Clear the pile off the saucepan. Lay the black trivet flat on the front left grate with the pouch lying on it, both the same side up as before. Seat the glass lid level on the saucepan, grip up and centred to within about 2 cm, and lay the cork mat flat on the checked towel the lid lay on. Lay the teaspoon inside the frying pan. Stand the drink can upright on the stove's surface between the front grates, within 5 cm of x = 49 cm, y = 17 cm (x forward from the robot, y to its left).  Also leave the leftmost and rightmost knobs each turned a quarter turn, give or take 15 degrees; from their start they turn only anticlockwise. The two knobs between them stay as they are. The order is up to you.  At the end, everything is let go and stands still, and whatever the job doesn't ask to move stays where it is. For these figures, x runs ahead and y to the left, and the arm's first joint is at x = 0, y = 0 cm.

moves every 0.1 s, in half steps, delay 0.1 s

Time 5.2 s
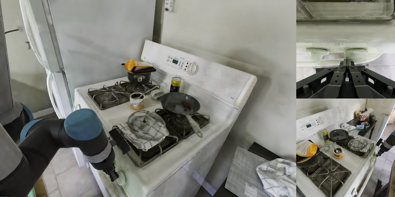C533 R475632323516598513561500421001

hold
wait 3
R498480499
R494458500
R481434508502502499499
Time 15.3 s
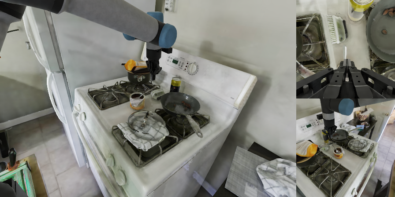C533 R512581429506600503548500412001

R499542504500498500527
R502568506500498500527
R502588508500498500527
R500592508501496502514
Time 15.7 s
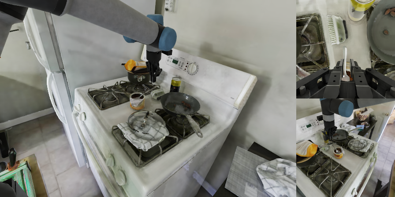C533 R512586429507600504548500413028

R500592508
R498570507
R497548505
R496530501
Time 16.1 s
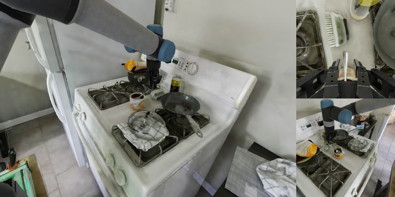C533 R513595430506600504550500413028

R496518501
R496510499
R496508499
R496506499
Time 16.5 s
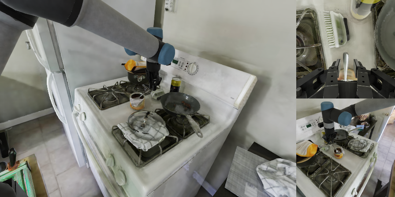C533 R513597430506600504550500413028

R496504501
hold
hold
hold
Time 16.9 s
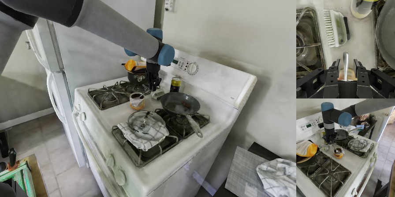C533 R513597430506600504550500413028

hold
R498498501499500498472
R498498501499500498472
R500498500499500498472
hold
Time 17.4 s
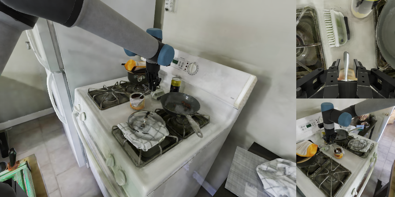C533 R512597431506600504550500413015

R502498499500500500485
R500498500500500500489
R500498500500500500489
R500498500500500500489
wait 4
R512486507
R522472512
R524438512
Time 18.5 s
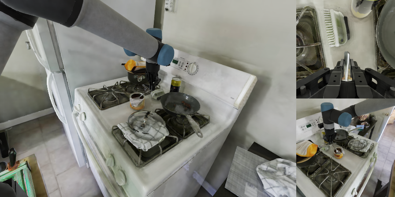C533 R513596431506600503550500413012

R521408508500504500490
R528410490501522504490
R536416473504540507490
R553444447508572514490
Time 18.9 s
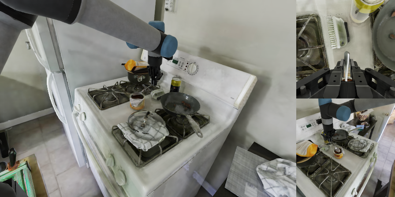C533 R515587431505600503546500411012

R566468428509596518490
R578486412513616521490
R586498404513628523490
R591504398514636525490
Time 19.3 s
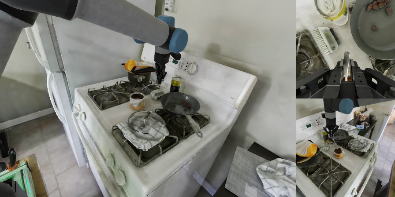C533 R523583423500600506508506400012

R592510396512638528490
R592512394512640528490
R591512392512640528490
R591512392514640527490
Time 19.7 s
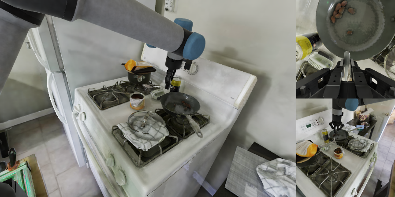C533 R533584411495599513451509413012

R591512392514640527490
R588516397514634525490
R585518400514628525490
R568552419510602520490
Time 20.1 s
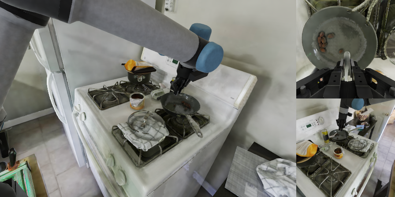C533 R544586398494597522411505454012

R553584439508578514490
R534600459505550509490
R520610475502530506490
R510600485501516504490
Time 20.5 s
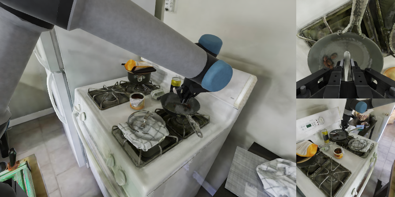C533 R550594392497596527401501483012

R505588490501508504490
R504564493
R502544493
R503528495
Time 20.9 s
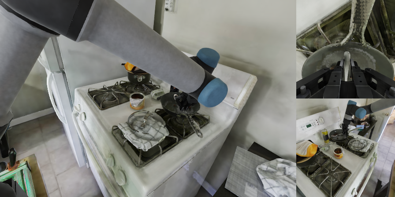C533 R550603391496596527401500486012

R501518496
R501514496
R501512496
R501510496
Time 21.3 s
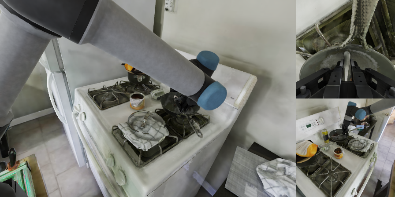C533 R550604391496596527401500486012

R501508496
R501504498
hold
hold
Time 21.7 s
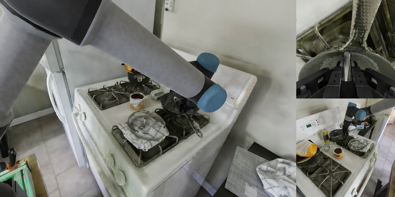C533 R550606391496596527401500487012

hold
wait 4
R501496502499500498515
R500496500499500498515
R500474494499500498515
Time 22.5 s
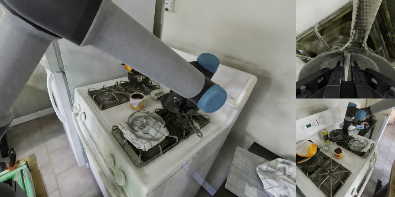C533 R551606390496596527401500487012

R500452487500500500515
R478420475500500500508
R458394464
R413380453500498500500
